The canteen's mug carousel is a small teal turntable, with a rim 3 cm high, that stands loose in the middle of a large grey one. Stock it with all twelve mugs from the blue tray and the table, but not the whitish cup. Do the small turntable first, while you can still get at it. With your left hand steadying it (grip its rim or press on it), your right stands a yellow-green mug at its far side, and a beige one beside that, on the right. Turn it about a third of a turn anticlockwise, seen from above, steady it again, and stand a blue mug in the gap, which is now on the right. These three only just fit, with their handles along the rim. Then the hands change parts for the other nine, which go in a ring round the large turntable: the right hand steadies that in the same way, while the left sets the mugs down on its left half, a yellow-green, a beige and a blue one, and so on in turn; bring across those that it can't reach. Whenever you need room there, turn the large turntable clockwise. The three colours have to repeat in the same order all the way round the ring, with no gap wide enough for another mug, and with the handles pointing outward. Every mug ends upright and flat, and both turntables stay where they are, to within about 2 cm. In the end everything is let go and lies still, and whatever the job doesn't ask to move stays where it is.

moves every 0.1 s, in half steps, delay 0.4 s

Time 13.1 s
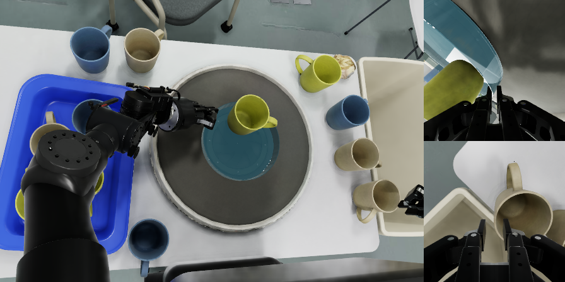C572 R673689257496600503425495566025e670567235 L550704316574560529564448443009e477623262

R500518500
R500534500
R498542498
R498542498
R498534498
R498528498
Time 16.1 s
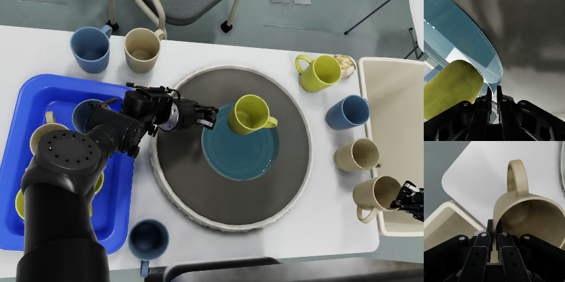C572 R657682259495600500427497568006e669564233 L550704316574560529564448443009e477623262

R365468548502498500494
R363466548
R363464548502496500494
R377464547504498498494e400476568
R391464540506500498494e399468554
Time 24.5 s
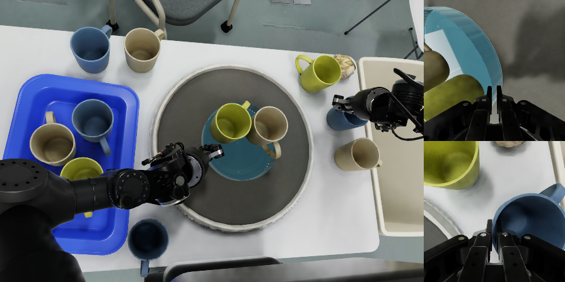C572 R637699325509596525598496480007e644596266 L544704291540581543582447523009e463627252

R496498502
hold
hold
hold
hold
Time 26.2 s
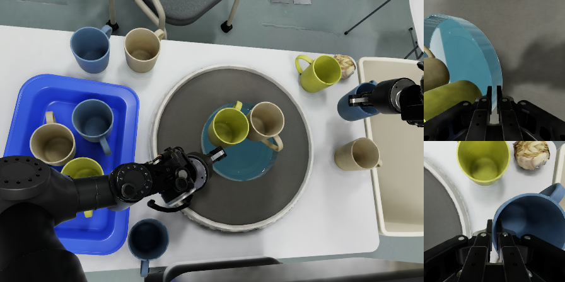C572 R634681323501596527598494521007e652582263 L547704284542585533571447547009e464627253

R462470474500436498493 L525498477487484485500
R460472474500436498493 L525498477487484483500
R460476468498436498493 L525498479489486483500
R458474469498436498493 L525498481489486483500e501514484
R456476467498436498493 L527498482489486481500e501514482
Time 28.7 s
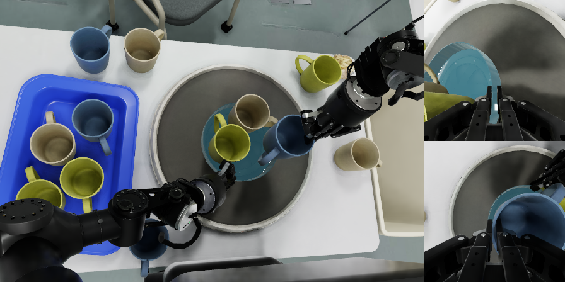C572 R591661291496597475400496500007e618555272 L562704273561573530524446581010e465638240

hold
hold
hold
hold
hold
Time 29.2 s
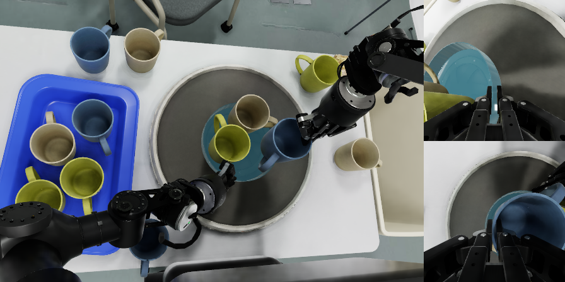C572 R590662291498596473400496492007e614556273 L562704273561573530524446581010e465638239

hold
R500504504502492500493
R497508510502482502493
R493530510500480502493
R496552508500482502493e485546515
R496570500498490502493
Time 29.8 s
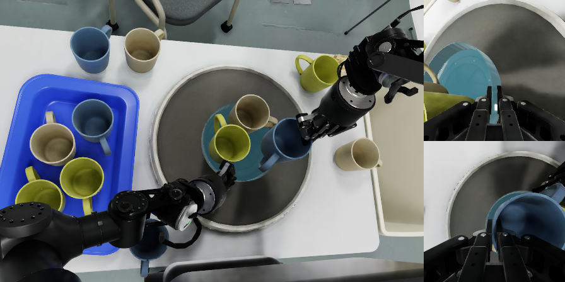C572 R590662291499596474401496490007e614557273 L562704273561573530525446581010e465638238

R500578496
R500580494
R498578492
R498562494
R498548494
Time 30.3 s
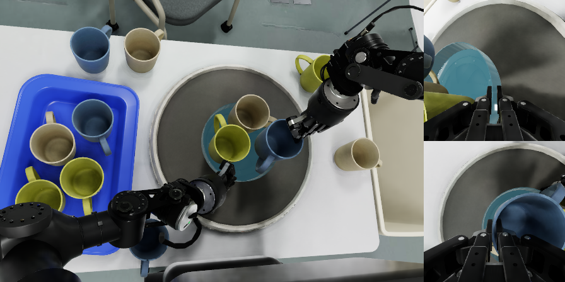C572 R590673294501597475403495477007e612565276 L562704273561573530525446581010e465638238

R496534496
R496526496
R498514498500500500519e510518499
R498506498500500500519e514512499
R500502496498502500515
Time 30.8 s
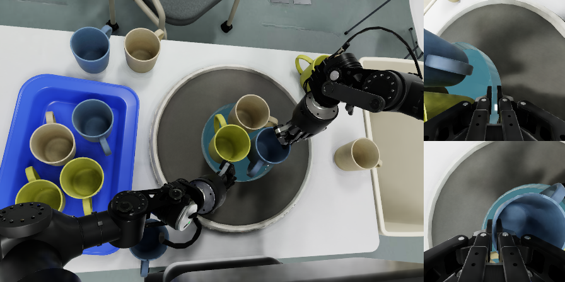C572 R590688294502597474403496477007e611578277 L562704273561573530525446581010e465638238

R502502496
hold
hold
hold
hold
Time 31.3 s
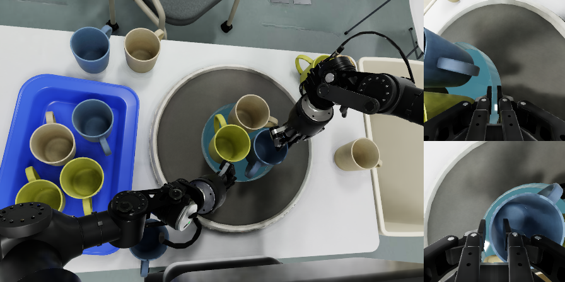C572 R589690293502597474403496477025e612582277 L562704273561573530525446581010e465638238

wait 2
R500476500 L500500502500500500516
R500450500 L500500502500500500516
R520440497506516506500 L495480490500498502511
R539444486509532513500 L491460479
R580488465509546513500 L456454467492502506500
R603532446509554515500 L418458463485504511500
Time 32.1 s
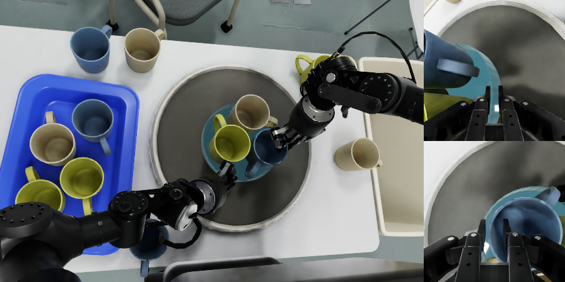C572 R589688292502596473403496478025e614580277 L562704273561573530525446581019e464638238

R610572431505554512500 L381466475485502515500
R598588432505550510500 L361476480487500515500
R576590440505546510500 L349486483489500515500
R561586448505546510500 L347490483489500517500
R532572470504532506500 L345492483489498517500
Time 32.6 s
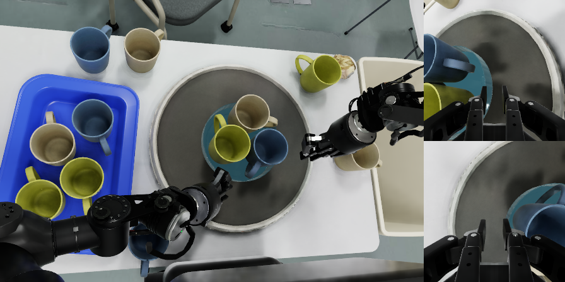C572 R605686285484597484402485510025e634570272 L553693264559578523528454584025e455632237

R511558485502518502500 L345490483489496517500e434382460
R492544502502506502500 L343492480489496517500e448380459
R492542500 L344488491493498518500
R492524502500500500495 L345492487493496518500
R494508498500500500495e504510496 L343492480491496519500
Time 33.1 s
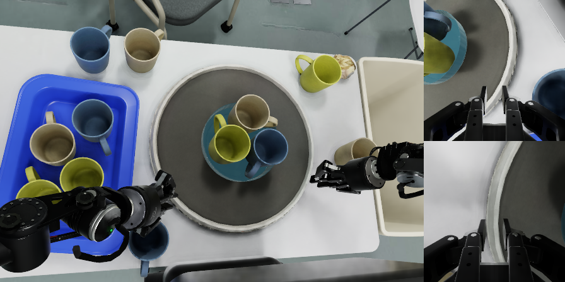C572 R619706274473596498412477542025e649584265 L519689258551585512534468588025e434610229

R498500500500500500495e506502494 L345494477489496519500
R502500498500502500495 L345494479489494519500
R502500498500500500495 L361498482489494519500
R502500500500500500495 L377502483489496517500
R502500500500500500495 L413508489491498513500
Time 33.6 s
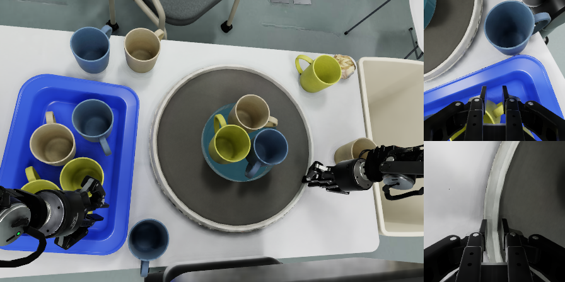C572 R618712275473596499413476543021e647591265 L483686252540592504538480590025e426586218

R502500500500500500495 L436512494491498513500
R500500500500500500495 L472508498496500508500
R500500500500500500495 L492502504
R500500500500500500495 L498500504
R500500500500500500495 L498500504
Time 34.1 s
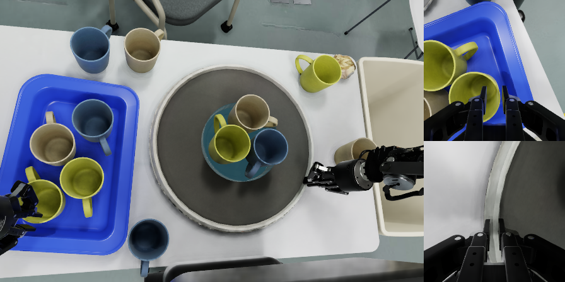C572 R618713274473596499413476543012e648591264 L455686247527596495537494593025e426578213

R500500500500500500495 L498500504
R500500500500500500509 L498500504
hold
hold
hold
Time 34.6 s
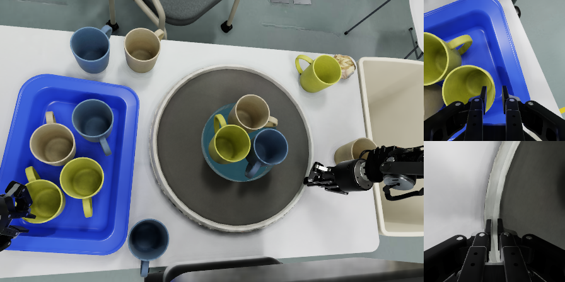C572 R618712274473596499413476543010e648591264 L453687247525597494538496593025e426579214

hold
L500518500
L500534500
L502540496
L502540496
L504534496
L504528496
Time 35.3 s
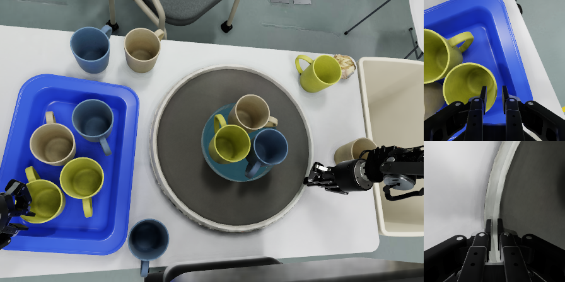C572 R618712274473596499413476543010e648591264 L452689248525597495538496593025e426580215

L502514496498500498475
L502504496498500498475
L500498496498498500487
L500498496498498500494e501490510
L500498496500500500494e501490510
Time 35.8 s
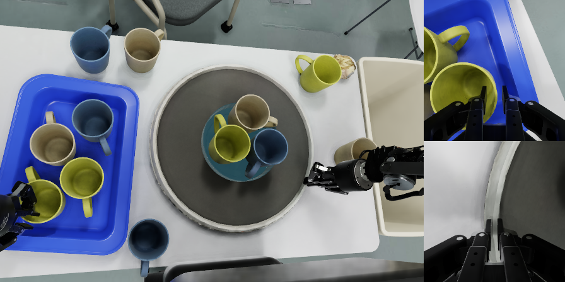C572 R618712274473596499413476543010e648591264 L452697248525597495538496593019e426586218

L500496506502502500494
hold
hold
hold
hold
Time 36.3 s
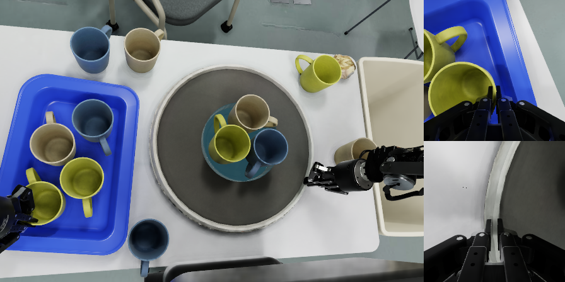C572 R618712274473596499413476543010e648591264 L452697247525597494537496593007e426585219

L500476500
L500456500
L498430502
L496414502502496502494
L498398502512476503494
L502388502522458503494
L539418524518462503494
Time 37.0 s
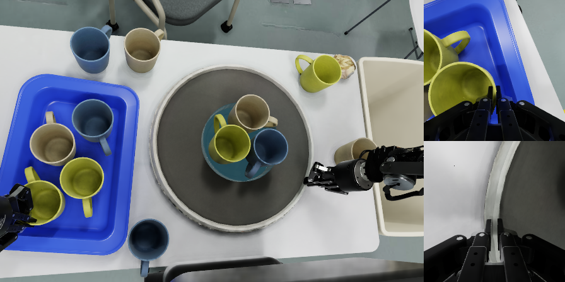C572 R618712274472596499413476543010e648591264 L453691247526596493537496593007e426580216

L579454551512470499494
L612480569504484492494
L614494575500492492494
L619502581499496490494
L621504579494498492494
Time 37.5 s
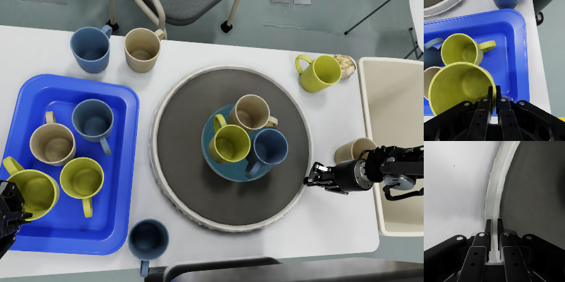C572 R618712274472596499413476543010e648591264 L459669251524597511513486598007e430566205

L621504583494500492494
L623504586496502492494
L619506591498504496494
L619512587498504496494
L619514585498502496494
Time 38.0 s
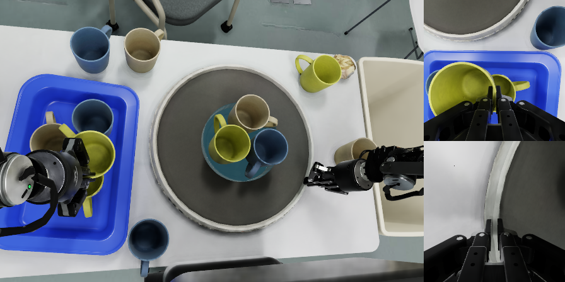C572 R618712274472596499413476543010e648591264 L484669270526596511501488599007e428582223

L617520581496500498494e598518610
L615524579496498500494e610506603
L617520585498498500494
L606524569498498502494
L593528550496498502494
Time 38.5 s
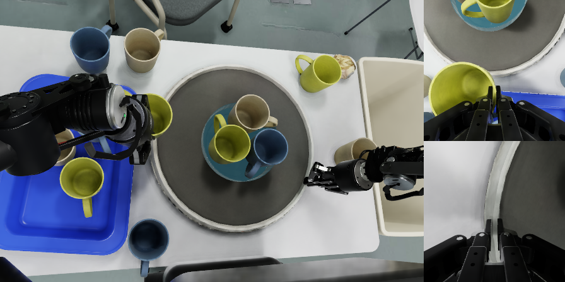C572 R618712274472596499413476543010e648591264 L511673292529595508499492600007e443595253

L566528532496496502494e588500533
L547526521496496504494e571492522
L525510516
L516502503
L504502498
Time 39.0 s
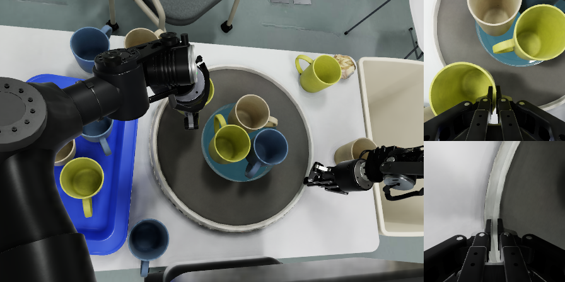C572 R618712274472596499413476543010e648591264 L534680309527596506494496600007e468598271

hold
hold
hold
hold
hold
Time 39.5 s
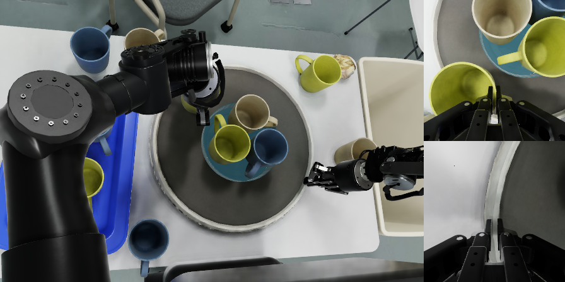C572 R618712274472596499413476543010e648591264 L538682312525597505492496600007e476598273

L498518500502500500494
L496538502
L494548500
L498546498
L500536498e518498503
L502528496e518488505
L504504506504500498520
L500502504502500500520
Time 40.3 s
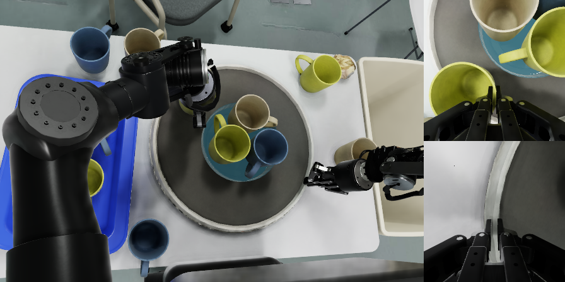C572 R618712274472596499413476543010e648591264 L538689313525597506493495600007e477601273

L498502500500500500515
Le504490502
Le504490502
L502496502
hold
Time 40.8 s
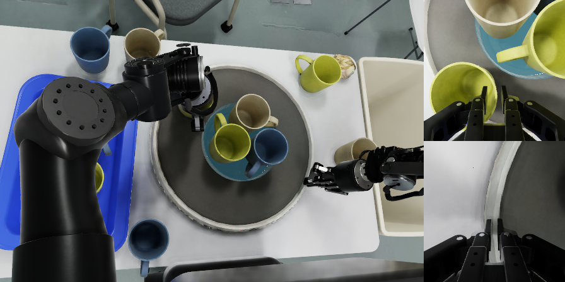C572 R618712274472596498413476543010e648591264 L538693312526596507493495600024e480601273

hold
hold
hold
hold
hold
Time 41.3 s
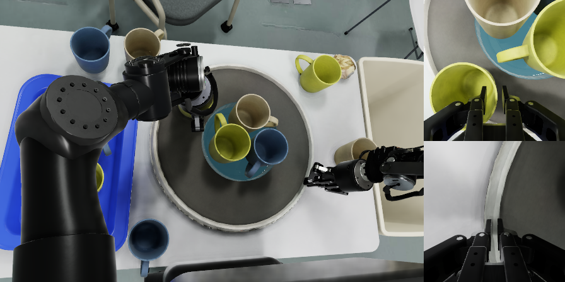C572 R618712274472596498413476543010e648591264 L538693312526596507493495600025e480600273

R502500502500500500516 L500484500
R500500502500500500516 L500468500
R504478496500500500511 L500452504
R508458494 L498446504e496446508
R523438513509510487500 L498452504e502444506
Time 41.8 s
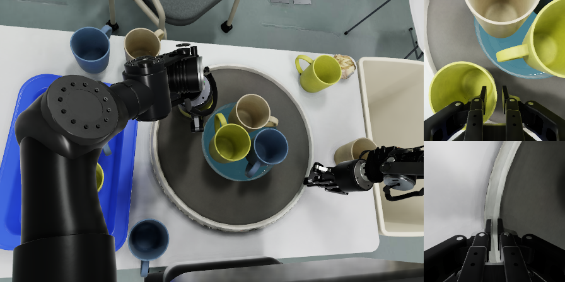C572 R618713274472596498413476543012e648590264 L538693312526596506493495600025e480599274

R532428528516518473500 L499458510
R547420553520524465500 L500476506
R562420576524528461500 L498492502
R573432591528528460500 Le514480503
R577446593528526460500 Le516478503
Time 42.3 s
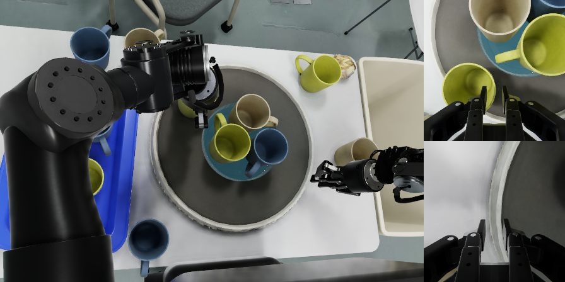C572 R622704275480598503414481546025e651583263 L538683312526596506493496600025e479590275

R567470578524522463500 L504494504
R558490568522520467500
R536504538515514477500 L498504498
R513512515511510485500
R502510504504504492500 Le514484501
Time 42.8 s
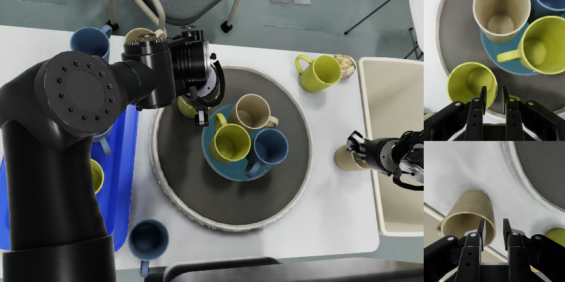C572 R641688294520595525424498565025e650572264 L538681312526596507492495600025e480585275

R496506500e483500511 Le512484501
Re488494507 L502494506
R496498504
R496498502
hold
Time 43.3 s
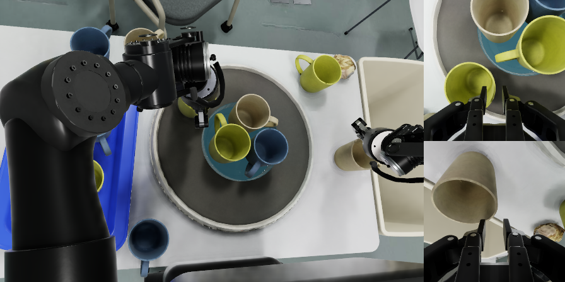C572 R648688301537587533431502573025e644577268 L538681312526596506493496600025e481584275

hold
hold
hold
hold
R500516500
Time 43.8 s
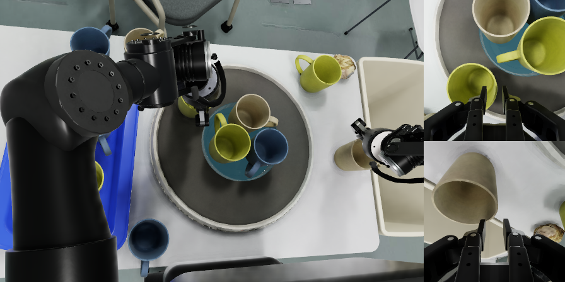C572 R647688302537587533431502572025e643576269 L538681312526596506493495600025e482584275

R500534500
R500542496
R498542496
R498534496
R498528496e481520509
R498516496500502500474e484508507
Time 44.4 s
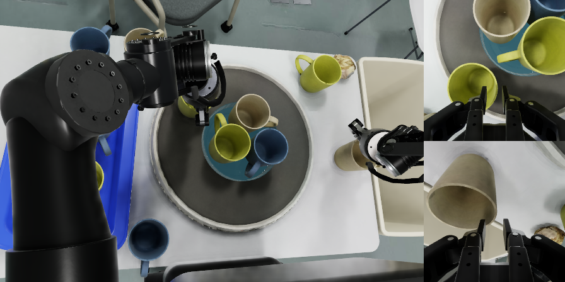C572 R648691302537587533431502572025e642579269 L538681312526596507493495600025e482583275

R500504500500500500474
R500498502500500500486
R502496500500500500492
R502496500500500500492
R502498500500500500492
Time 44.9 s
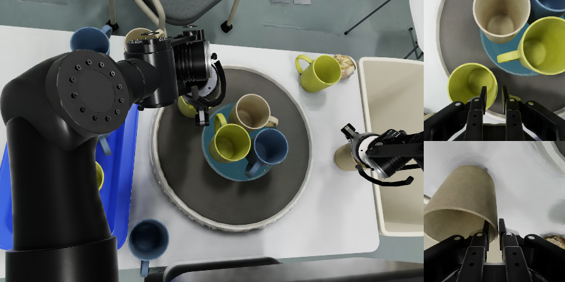C572 R647698301537587533431502573011e639584271 L538681312526596507493495600025e482583275

hold
hold
R502476500
R502454500
R502432504502496500492
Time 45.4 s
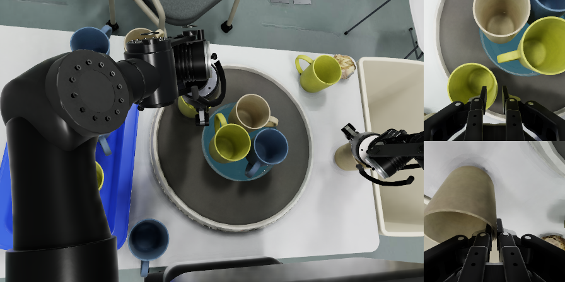C572 R647697301537587533431502573008e639583271 L538681312526596507493495600025e482583275

R502422506502494500492
R492440504500472500492 L502492500
R482462503496450500492e498446492 L504484498498500498500e506480500
R470472494494442500492e494452494 L508476496498500496500e504474498
R460468500498438502492 L510468499500502494500
R450468495496438502492 L510462499498500492500
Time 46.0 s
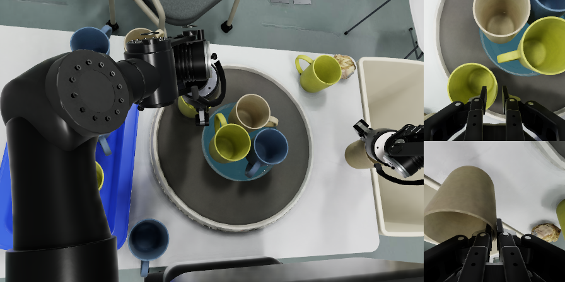C572 R647684301535587535426502568008e642572269 L538681312526596507493495600025e482583275

R448468493496440500492 L508456498498498492500
R436468496498438502492 L512450497498500492500
R432468494498438502492 L514446497499500490500
R428468494498436500492 L516440497499500488500
R426468492500436500492 L518436495499500488500e493458490
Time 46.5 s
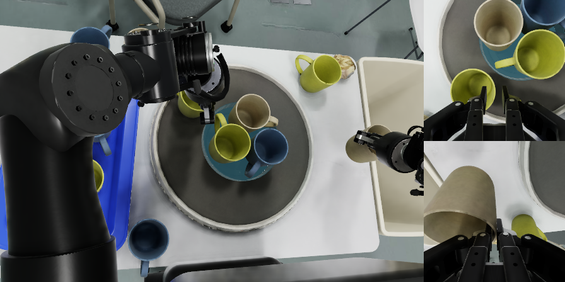C572 R637677301512589544402504519008e640560267 L540674311531595505493497600025e481578275

R422468491500436500492e483468491 L522436497499500488500e497458490
R423468489498438500492e483470491 L526436500499502486500
R420468491500438504492 L534442498499500484500
R420470491502436502492 L538446498501500484500
R423472489502436500492 L544454499501500482500
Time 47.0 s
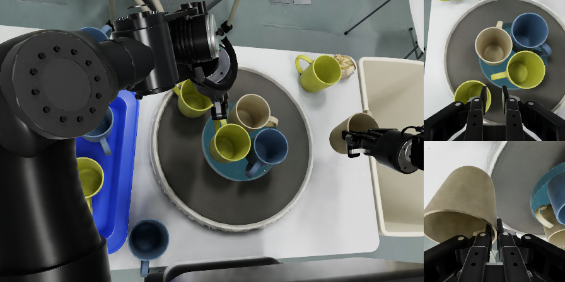C572 R618669298485590541408503461008e634551266 L545660310540592503493500600025e478570273

R419472489502436502492 L548460501499500482500
R417476489502436504492 L550476499499500482500
R417478487502436502492 L552486497501500482500
R417482487502436502492 L545498493499500484500
R417484487504436504492 L541500490499502484500
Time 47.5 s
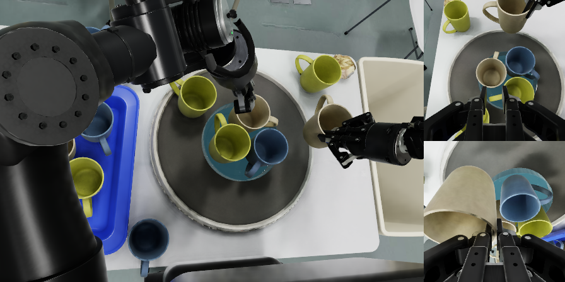C572 R597662295463590525445501417008e627545265 L555646309553585503493501600025e477567272

R427490488504444504492e471512512 L533502492499502486500
R437494484502452504492e477516513 L526502494499500486500
R455496489500464504492 L516502495499500490500
R466498492500474502492 L508502492498500492500
R482500495500488502492 L504500494
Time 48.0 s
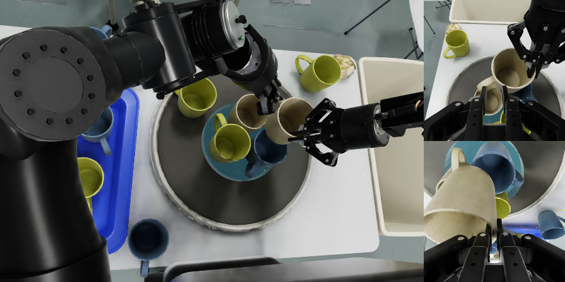C572 R576656291452588502499502400008e617544266 L566642308565576503494501600025e478570273

R492500498
hold
hold
hold
hold
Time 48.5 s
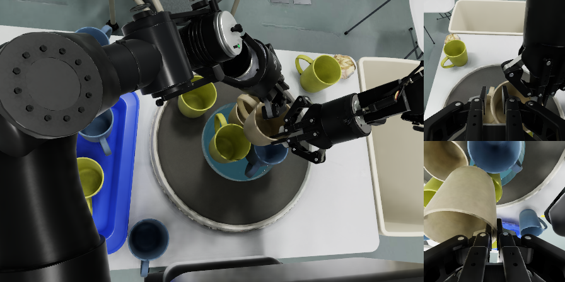C572 R567655288451587491523503403008e613546268 L570642307570571503495501600025e478573273

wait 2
L500518502
L498536502
L498546500
L500544498
L500536498
L500530498
L500516500500500500475
L500506500500500500475
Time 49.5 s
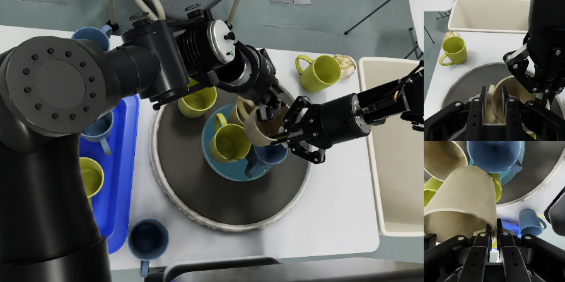C572 R567655288451587490523502403008e613546268 L570648308571570503494502600025e478576274

L500500502502500502486
L500498500500500502492
L500498500500500500492
L500498500500500500492
hold
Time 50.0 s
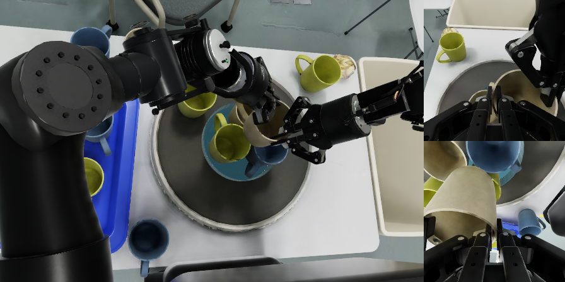C572 R567655288451587490524502403008e613547268 L569653308571570503494502600009e479580275

hold
R500500500500500500518
R500500500500500500518
R500500500500500500515
hold
hold
